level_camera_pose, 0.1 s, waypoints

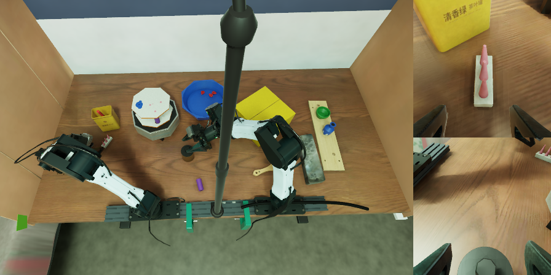R -84 878 433, -85 44 -30, -33 1 94, 55. L -504 944 457, 33 60 73, 91 1 -42, 50. Camera 992, 0 88 47, 100 0 0
R479720358415544470467501594055 L374736364533560573591501458050

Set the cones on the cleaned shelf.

R479720358415544470467501594056 L376738366533560573591501458051
